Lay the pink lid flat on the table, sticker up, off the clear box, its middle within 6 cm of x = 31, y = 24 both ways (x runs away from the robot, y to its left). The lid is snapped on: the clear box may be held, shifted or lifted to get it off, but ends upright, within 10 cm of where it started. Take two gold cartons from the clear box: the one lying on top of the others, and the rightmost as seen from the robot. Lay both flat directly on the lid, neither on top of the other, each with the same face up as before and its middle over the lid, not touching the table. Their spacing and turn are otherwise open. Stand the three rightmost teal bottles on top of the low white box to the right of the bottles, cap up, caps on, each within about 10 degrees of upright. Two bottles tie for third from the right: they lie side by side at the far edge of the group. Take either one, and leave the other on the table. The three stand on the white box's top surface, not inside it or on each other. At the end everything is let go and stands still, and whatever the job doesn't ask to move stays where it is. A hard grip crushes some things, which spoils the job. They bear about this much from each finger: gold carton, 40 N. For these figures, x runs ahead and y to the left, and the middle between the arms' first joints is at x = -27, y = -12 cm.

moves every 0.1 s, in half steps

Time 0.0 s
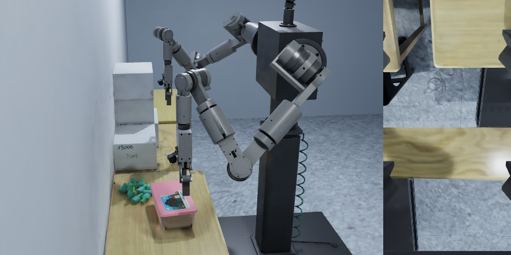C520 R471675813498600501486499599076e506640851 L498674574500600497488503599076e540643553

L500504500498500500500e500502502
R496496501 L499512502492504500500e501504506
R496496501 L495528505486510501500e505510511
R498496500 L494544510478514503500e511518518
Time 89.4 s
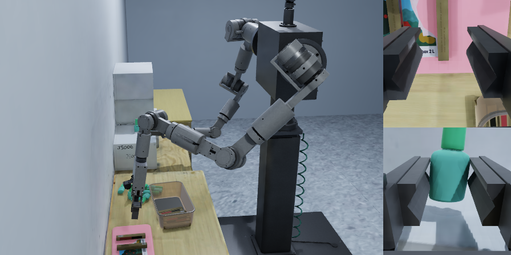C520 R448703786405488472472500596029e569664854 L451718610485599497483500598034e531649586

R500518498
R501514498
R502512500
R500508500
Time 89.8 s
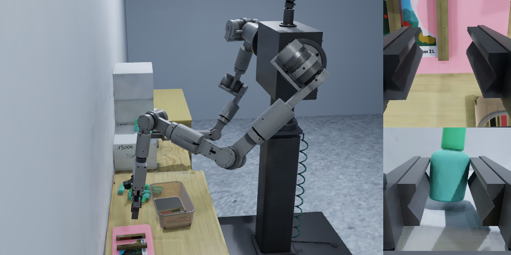C520 R448706786405488472472500596029e568665852 L451718610485599497483500598034e531649586

R500506498
R500504500
R500502500500500500516
R500500500500500500516
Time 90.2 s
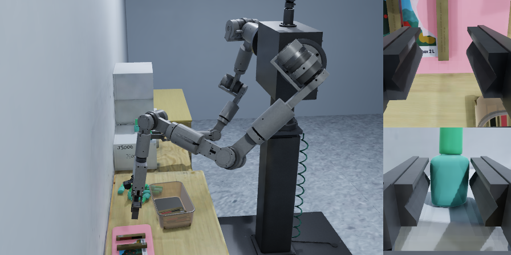C520 R448707786405488472472500596036e567665851 L451718610485599497483500598034e531649586

R500498500500500500513
R502498500
R507496502
R511494503
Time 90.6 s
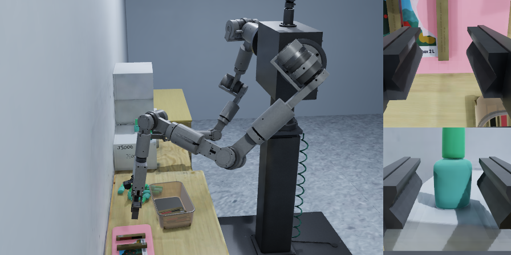C520 R449706785405488472472500596043e568665852 L451718610485599497483500598034e531649586

R518494506
R522494507
R522490507500500500531
R522488507500500500531
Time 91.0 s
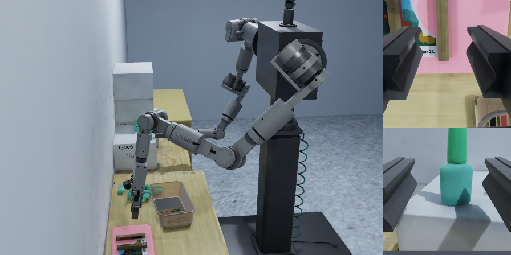C520 R454705786405488472471500596060e572663854 L451718610485599497483500598034e531649586

R520484507500500500523
R518482506500500500506
R518480506
R516480506
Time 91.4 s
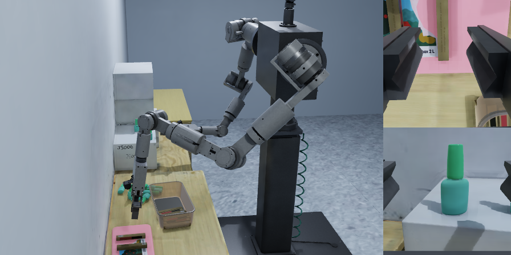C520 R457700787405487472472500596074e575661858 L451718610485599497483500598034e531649586

R516480506
R518478506
R518480506
R516480506
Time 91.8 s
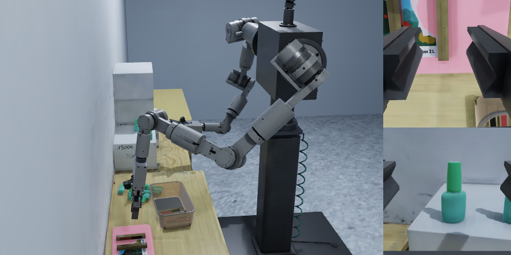C520 R461696788405487472472500596074e579659861 L451718610485599497483500598034e531649586

R516480506
R518480506
R516482506
R512486505
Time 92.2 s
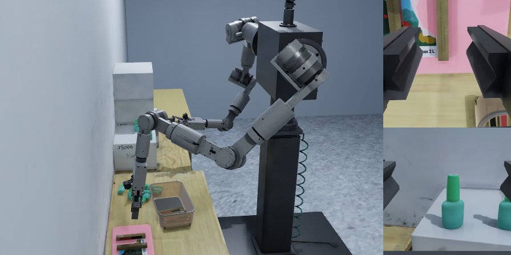C520 R464692789405488472472500596074e582657863 L451718610485599497483500598034e531649586

R505492503
hold
hold
hold
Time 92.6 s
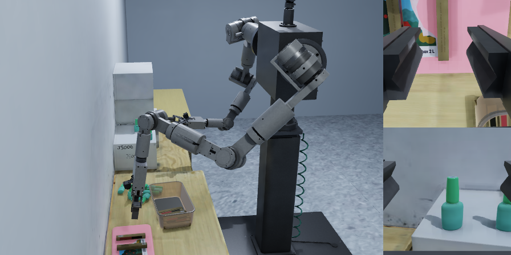C520 R465691790405488472472500596074e583656864 L451718610485599497483500598034e531649586

hold
hold
hold
hold
